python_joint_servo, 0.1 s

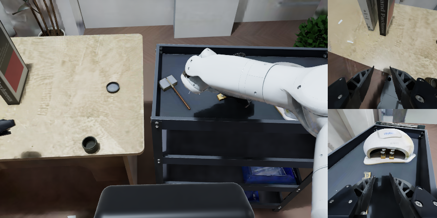R joints 1 -69 -31 -69 154 -37 -84, 558 -274 140, 29 -67 -68, -93 -36 -3, 34. L joints 13 5 3 -111 -123 32 43, 402 465 158, 47 18 -86, 36 -93 0, 37. Camera 4 12 832, 58 -2 -82, -2 -100 1
right.servo_j([0.024, -1.208, -0.541, -1.198, 2.683, -0.648, -1.461])
right.gripper.move(0.034)
left.servo_j([0.230, 0.088, 0.046, -1.933, -2.141, 0.555, 0.750])
left.gripper.move(0.037)

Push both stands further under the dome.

right.servo_j([0.067, -1.281, -0.662, -1.316, 2.617, -0.726, -1.411])
right.gripper.move(0.038)
left.gripper.move(0.038)
